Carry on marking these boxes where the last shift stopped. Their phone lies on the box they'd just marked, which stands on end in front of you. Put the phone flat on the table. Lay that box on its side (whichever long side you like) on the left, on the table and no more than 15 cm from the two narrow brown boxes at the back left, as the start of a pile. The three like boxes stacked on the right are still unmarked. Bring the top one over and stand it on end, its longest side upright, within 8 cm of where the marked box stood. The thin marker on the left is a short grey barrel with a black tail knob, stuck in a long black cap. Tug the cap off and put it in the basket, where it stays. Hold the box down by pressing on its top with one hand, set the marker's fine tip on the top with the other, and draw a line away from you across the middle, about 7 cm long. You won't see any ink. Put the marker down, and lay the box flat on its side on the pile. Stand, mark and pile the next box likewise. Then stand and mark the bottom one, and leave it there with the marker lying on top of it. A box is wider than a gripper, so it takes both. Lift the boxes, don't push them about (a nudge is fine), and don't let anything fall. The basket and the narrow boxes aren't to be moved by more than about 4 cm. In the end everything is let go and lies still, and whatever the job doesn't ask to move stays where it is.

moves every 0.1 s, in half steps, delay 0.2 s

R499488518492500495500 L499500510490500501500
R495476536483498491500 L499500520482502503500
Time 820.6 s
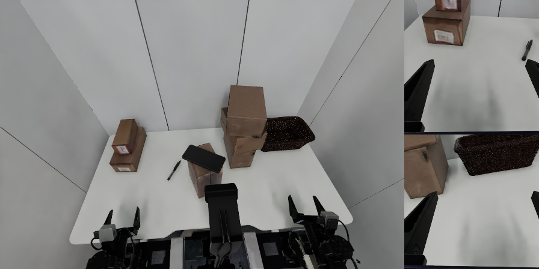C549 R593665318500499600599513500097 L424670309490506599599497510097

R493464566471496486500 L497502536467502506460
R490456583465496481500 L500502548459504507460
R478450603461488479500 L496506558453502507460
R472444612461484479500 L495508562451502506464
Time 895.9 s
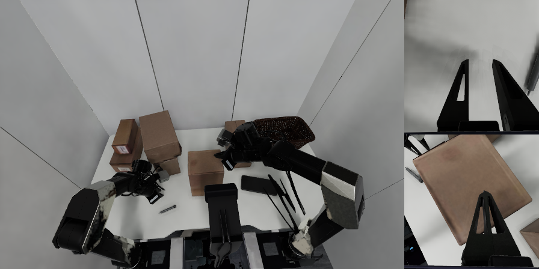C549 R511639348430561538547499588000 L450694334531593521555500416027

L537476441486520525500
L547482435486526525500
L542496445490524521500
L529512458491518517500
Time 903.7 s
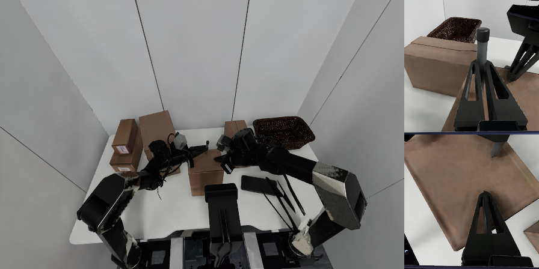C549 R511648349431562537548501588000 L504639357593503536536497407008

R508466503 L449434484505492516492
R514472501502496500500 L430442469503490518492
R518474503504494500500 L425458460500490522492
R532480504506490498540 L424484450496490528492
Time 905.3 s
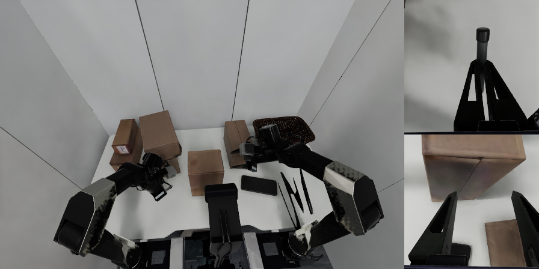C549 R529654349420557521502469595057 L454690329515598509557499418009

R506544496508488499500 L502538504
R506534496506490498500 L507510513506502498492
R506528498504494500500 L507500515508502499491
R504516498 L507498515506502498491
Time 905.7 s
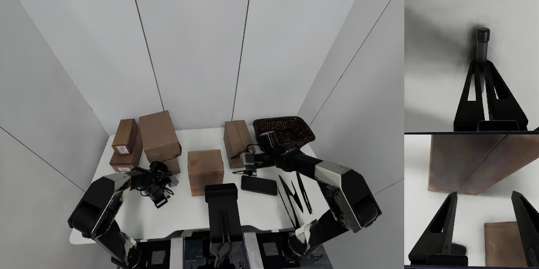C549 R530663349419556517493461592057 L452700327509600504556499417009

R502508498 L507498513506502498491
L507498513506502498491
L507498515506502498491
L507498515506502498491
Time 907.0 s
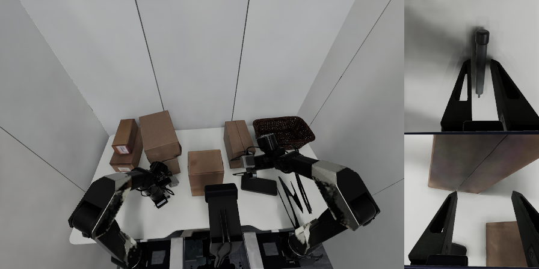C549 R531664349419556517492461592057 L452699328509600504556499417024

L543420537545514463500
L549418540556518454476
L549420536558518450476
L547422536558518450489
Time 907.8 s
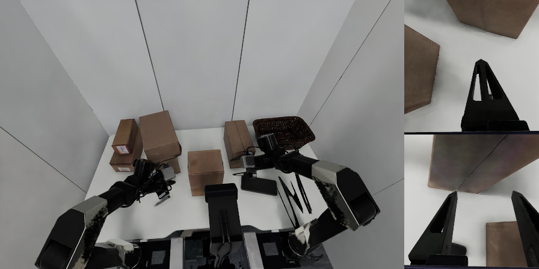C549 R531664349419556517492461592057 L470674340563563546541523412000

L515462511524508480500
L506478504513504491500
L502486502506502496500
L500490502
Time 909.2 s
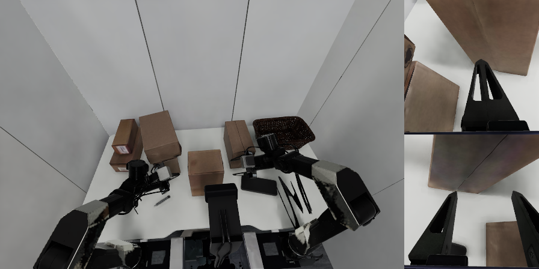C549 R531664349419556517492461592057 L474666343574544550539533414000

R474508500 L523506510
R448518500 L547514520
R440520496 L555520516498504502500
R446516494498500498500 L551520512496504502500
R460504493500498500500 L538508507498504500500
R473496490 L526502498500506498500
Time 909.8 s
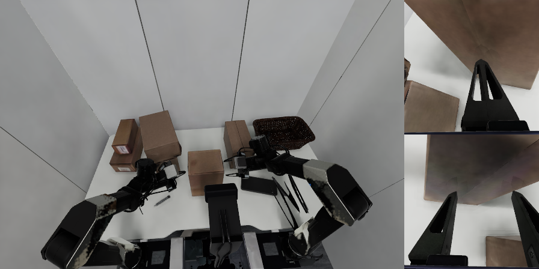C549 R521667349419556518493461592057 L483667346575543551539534414000

R479492490502494504500 L521498494500508498500
R475488486502490506500 L523496490502510498500
R477478486502490506500 L521486492502510498500
R479468488501492508500 L521476492502510496500
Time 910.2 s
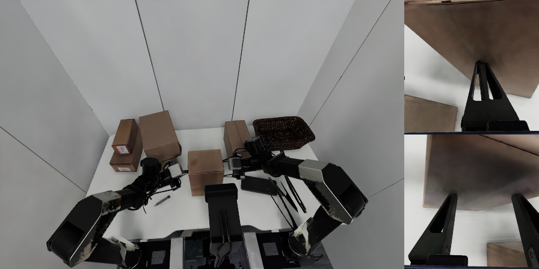C549 R519667349420557518493461592058 L484668347575543551538534414000

R479454486503492508500 L521460492502510496500
R479444486503490508500 L521450492504510494500
R477452488505490508500 L519456491506508494500
R477468488503490508500 L519470491506508494500
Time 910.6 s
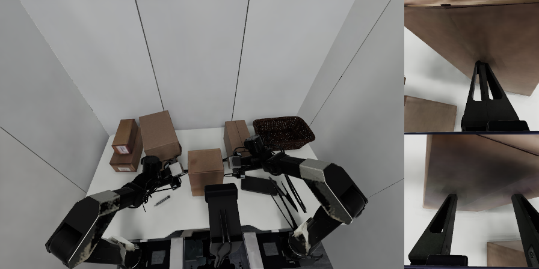C549 R520664349420558518493462592058 L484665347574545549538532413000

R477480486503492508500 L519484491504510494500
R479482486502492506500 L521486492502510494500
R479484486504490506500 L521486492502510494500
R479484486504490506500 L521486492502510496500
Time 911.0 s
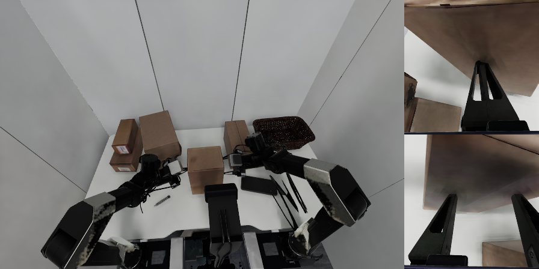C549 R519662349420557518493461592058 L484662347574544550538534414000

R479484488501492508500 L521486492502510496500
R479484488501492508500 L521488492504510496500
R479484488504490506500 L521488492504510494500
R479484488504490506500 L521488492504510494500
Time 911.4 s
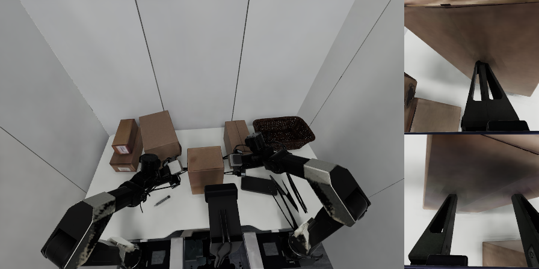C549 R519662349420557518493461592058 L484662347574544550538533414000

R479484488501492508500 L521488492504510494500
R479484488501492508500 L521488492502510496500
R479484486504490506500 L521488492502510496500
R479454486512490507500 L521458490504508494500
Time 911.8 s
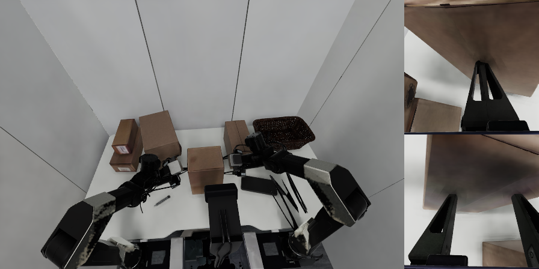C549 R519662349420557518493461592058 L484662347574544550538533414000

R481426487519488509500 L523430488506506494500
R481382487539484513500 L523384484510504495500
R481356485549484514500 L526356480512502495500
R479342484553484514500 L524340480517500493500
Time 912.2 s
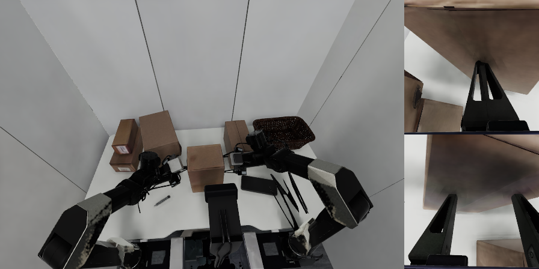C549 R520653349419555522491452587058 L484654346572546552540534415000

R479344482553482516500 L524342478515502493500
R471352484551480516500 L516352479512502495500
R465358485551480516500 L509360481510500495500
R442374492553478516500 L490378493510498497500
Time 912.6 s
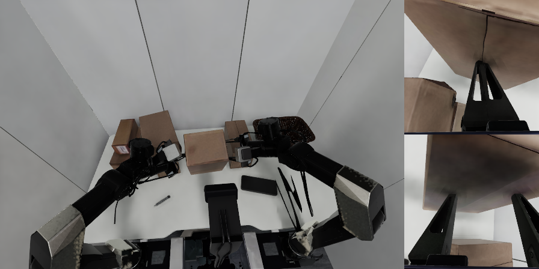C549 R519622349414538534489421560058 L483623343568541560546541421000

R426392500553478516500 L474398502510498497500
R398430516551478516500 L448434522508494499500
R380456525551476518500 L431460537508494499500
R367494536549476518500 L420496554506494500500
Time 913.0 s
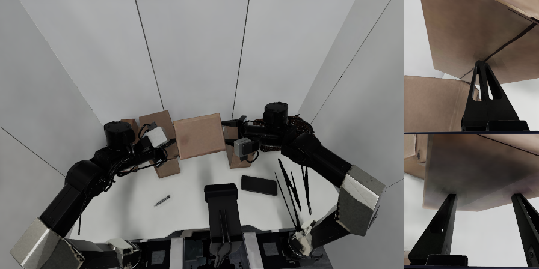C549 R507603354409516537493404526058 L472604344564535569551547428000

R364516542547476518500 L417518568504496500500
R364540544543476515500 L418540576502496500500
R365552540541476513500 L420552582502496500500
R367562536537476513500 L426560581502498500500
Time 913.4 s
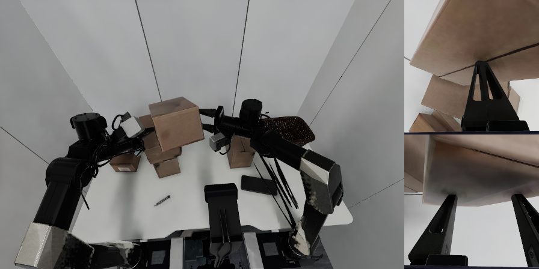C549 R487605369406493533504400491058 L453606356558532575555552435000

R367568530537476513500 L432564579504500500500
R383574515529476510500 L449570566
R398578500521476508500 L468572552500506498500
R426562474514478505500 L496560528500510496500
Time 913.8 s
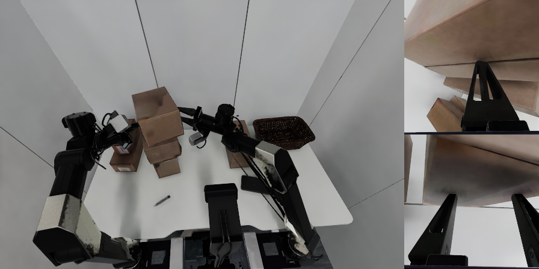C549 R471614383406479527512405470058 L438616369553531579558556440000

R445548456508480501500 L515548509500512496500
R456538445502482498500 L526534498500514496500
R458534443500482496500 L529528494498512496500
R458524441498482496500 L529518494498512496500
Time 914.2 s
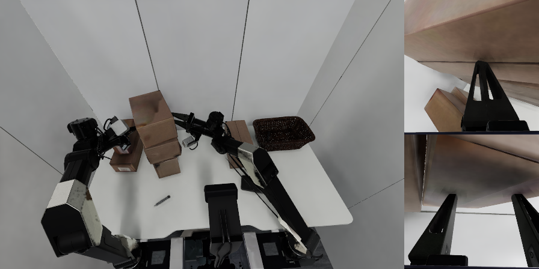C549 R467624387406475524515408464058 L434625373552530580558556442000

R458518443496482496500 L528514496496512498500
R458516443498482496500 L528510496496512498500
R458516445498482496500 L528510496496512496500
R458514445498482496500 L528508496496512496500
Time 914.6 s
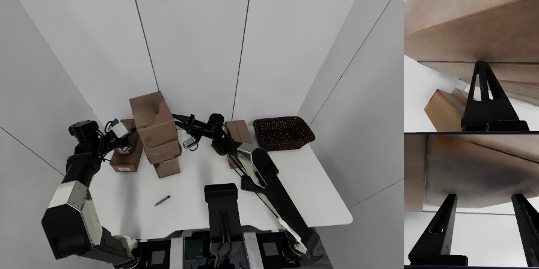C549 R467625387406474524515409463058 L434626373552529580558557442000

R458514445496482496500 L528508496496512496500
R458514445496482496500 L528508496496512496500
R458514445498482496500 L528508496498512498500
R488502467498494498500 L510504495496510498500
R519490487498506498500 L490498493496508498500
R539494491496506498500 L479500484496506498500
R554500500 L469500480
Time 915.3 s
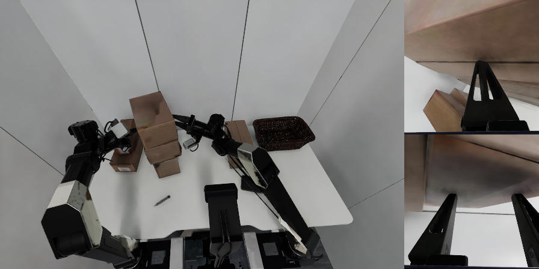C549 R468625386407475526514408464058 L434626372555530578556556439000

R587508513492508497500 L477508454496496500500
R617514523486516495500 L489514431494496502500
R629512514482518493500 L517534405492496501500
R630512506482518495500 L538554393490494499500
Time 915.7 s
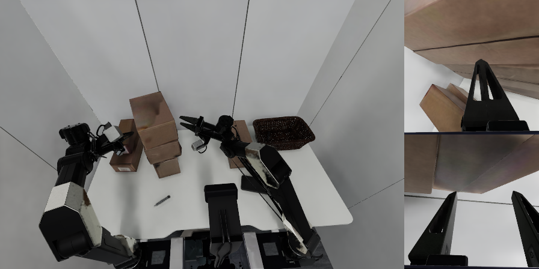C549 R486628388408481533508405469058 L431629362555533577556554437000

R629518498482518495500 L561574408484500501500
R627524495482518495500 L573580429482504503500
R627526493480520495500 L593582467478510502500
R627526491482520495500 L607582490478514502500
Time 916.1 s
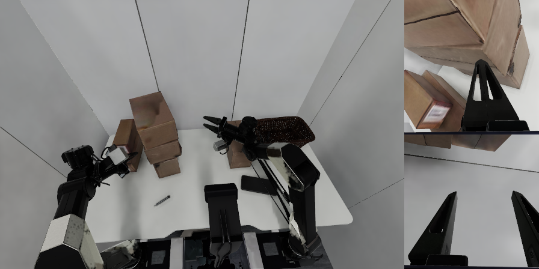C549 R507632388411488544502402479058 L440640348553540575557548433000

R627526491482520495500 L622568511480516501500
R627528493482522495500 L627564520480516501500
R627530493482524497500 L632556526486516501500
R627530493482524497500 L634554526486514501500
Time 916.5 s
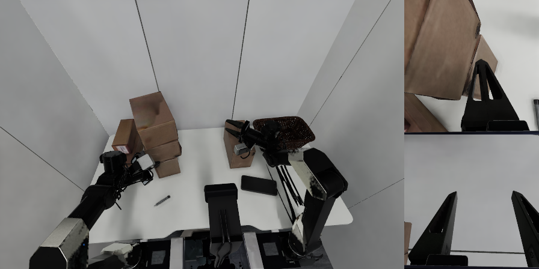C549 R535638387419499558495400492058 L464653350558549565551539424000

R625538493480524497500 L634554526486512501500
R621544493478526498500 L634552532488510501500
R603560488476528498500 L629558542490508501500
R586572480476526498500 L623564551490506501500
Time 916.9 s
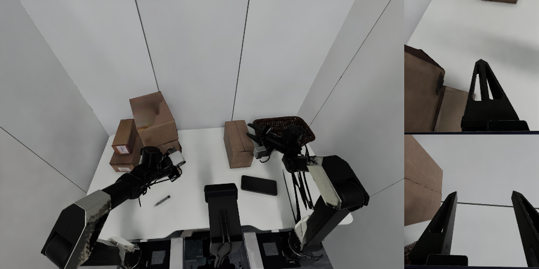C549 R556645386428508569493400505058 L486660355562553558547534419000

R556594472472524498500 L611572564490504501500
R538608469470526498500 L605576574490504501500
R508606469472520500500 L589574575490504499500
R492598469474514500500 L579568572492504499500
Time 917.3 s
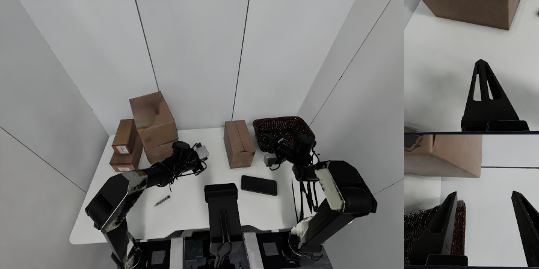C549 R569662381442522578494403523058 L508670366565555553545529416000

R484574477480508501500 L556554554494504500500
R483552483486506501500 L543540539494504498500
R489526491492504499500 L521526518
R494510496 L508512507
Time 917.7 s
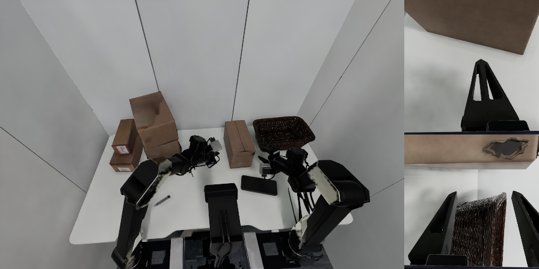C549 R567677377448533579496407536058 L521680378567556549543525413000

R498500500 L502504500
hold
hold
hold
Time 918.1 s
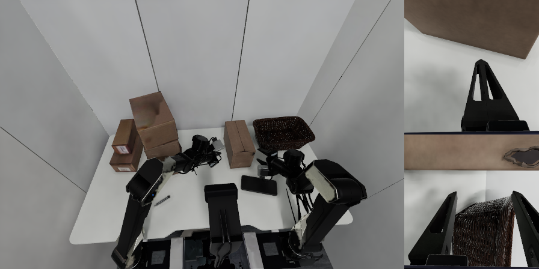C549 R567679376449535579496408538058 L521680379567555549543525413000

hold
hold
hold
hold
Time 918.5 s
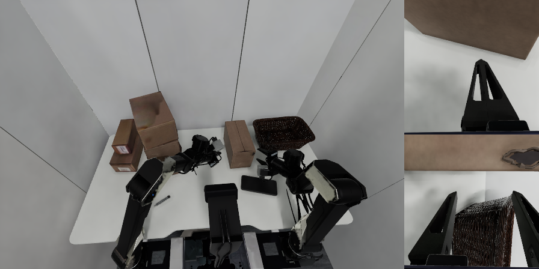C549 R566678377449534579496407538058 L522680379567555550544524414000

R486512525500498500500 L527512508500498500500
R472522550500496500500 L553520516
R465526545 L559526512
R468518528 L548524508500498502500
R465504505502492502500 L538506497502502500500
R464500493502488502500 L539494485502508496500
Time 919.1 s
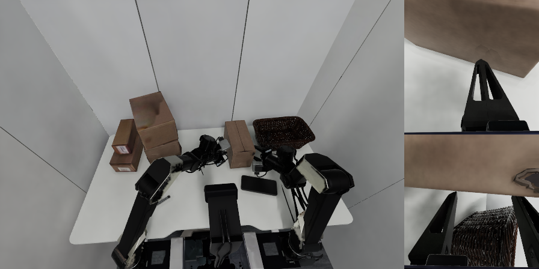C549 R561682384448535578496408538058 L530683381566555550545524414000

R459500485500484504500 L542484475502512494500
R447498478500480504500 L553478466505516490500
R451486478502480504500 L551466468505516490500
R453476478502480504500 L550456470507514490500
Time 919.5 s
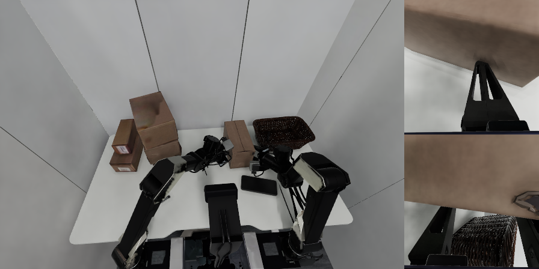C549 R560682384448534578496407538058 L532683381566556550545525414000

R453464480502478504500 L548442470507514488500
R451452480504478506500 L548434470507514488500
R451458482506478506500 L548440472507516488500
R451472482506478506500 L548454472507516488500
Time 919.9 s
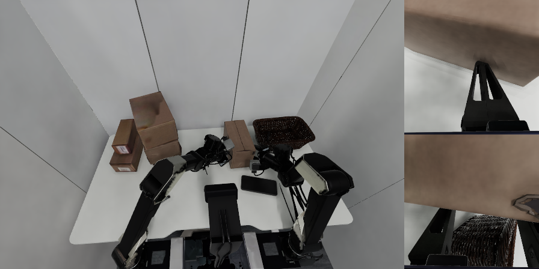C549 R560679384449536578496408539058 L532680381565557550545524414000

R451486480502478506500 L548466472507514488500
R451490480502478506500 L546470471507514488500
R451490480502478506500 L546470469507516488500
R451490478502478506500 L546472471507516488500
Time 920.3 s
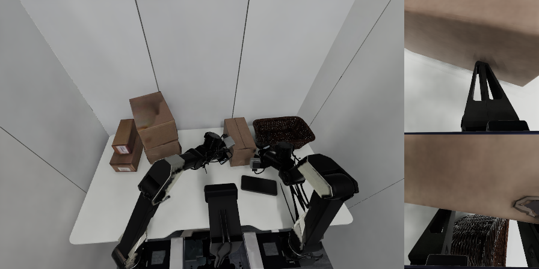C549 R560677384449535578496408538058 L532678381565556550545525414000

R451490478502478506500 L546472471505516488500
R451490480502478506500 L548472470505514488500
R448482474498478506500 L545464467505516488500
R442472470494476506500 L541456463507516490500
R433456461487472507500 L528444454507516490500
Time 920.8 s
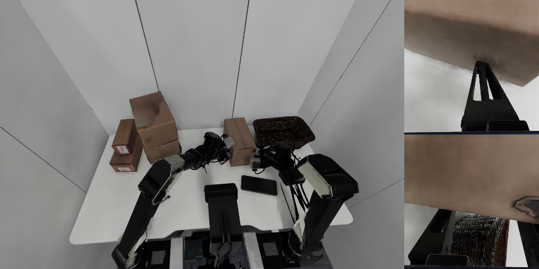C549 R560677384449536578496408540058 L532678381566557550545524414000

R425448454481470509500 L518434447507514488500
R420442450477470510500 L510432445507514488500
R418440448475470512500 L508432444509514489500
R416438446473468512500 L502434444507516488500
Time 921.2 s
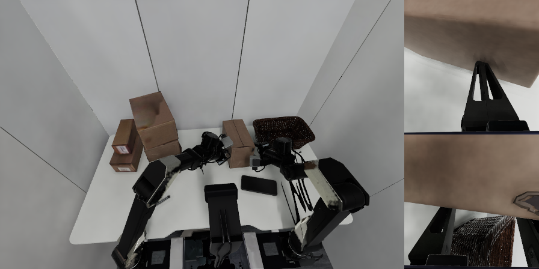C549 R556672380446548569495416554058 L528672376566557550544524414000

R414438445471468514500 L498434446507516488500
R410436445467468516500 L494434445507514490500
R410434443465470517500 L490434445507514490500
R408434443460472521500 L486432443507514490500
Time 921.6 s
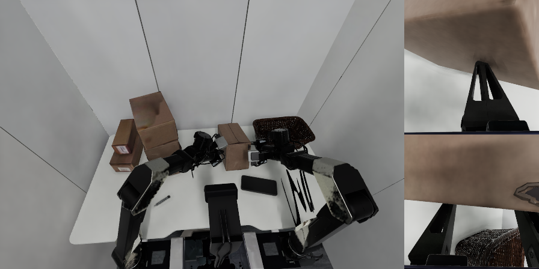C549 R548663371440562550493434574058 L520664369566556549544525413000

R406436445456472521500 L480434440507514490500
R404444445450474522500 L477438438505516490500
R402452445446478524500 L470438440505516488500
R404464447444482524500 L468444441507516488500
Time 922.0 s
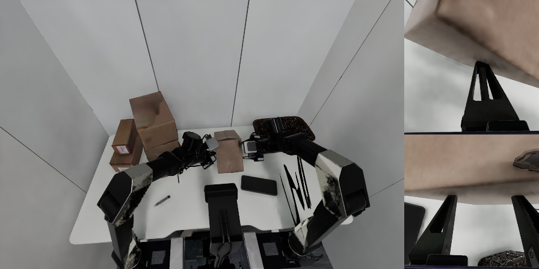C549 R538654363432568526493458590058 L510658362566557549543525413000

R406472449442484524500 L468448443509516489500
R409484451440486522500 L466450447509516487500
R411492451440488520500 L464450451509514487500
R415508452440492520500 L463460457509512487500
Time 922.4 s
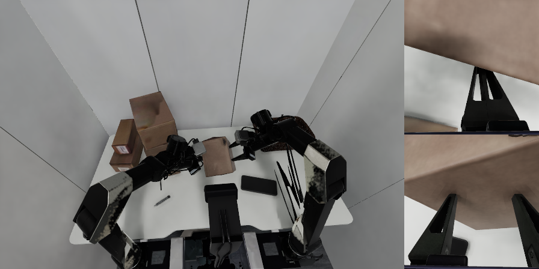C549 R523648354421561495494501600058 L497656352567559545540522411000

R418518448440494520500 L463468461511510487500
R437534455459492513500 L480484472513510489500
R455544465475490508500 L495492484513510489500
R470544472486492505500 L512496495513510489500
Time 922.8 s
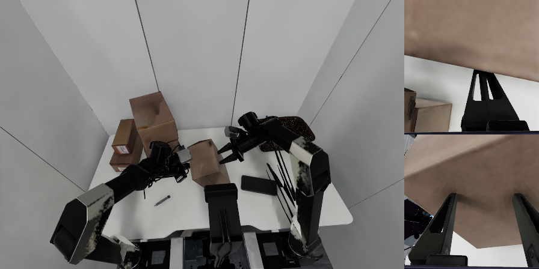C549 R513649349415549480494529596058 L487658346568560544539521410000

R478542474492490503500 L518496499513508489500
R482534477494490502500 L522490502513508489500
R482534475492490499500 L522492500511510491500
R482532475492490497500 L524488498507510492500
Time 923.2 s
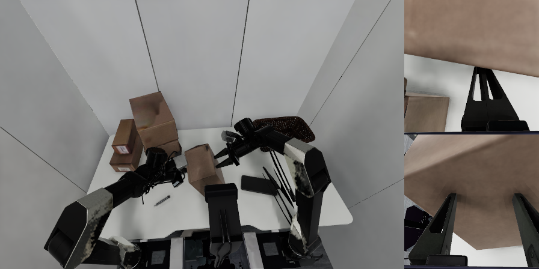C549 R511654349414546479494532594058 L486662345568557545540523411000

R482530473490490497500 L524486496505510492500
R484530473490490495500 L524486496505510492500
R484530473490490495500 L524486496505510492500
R484530473490490495500 L524486496504510494500
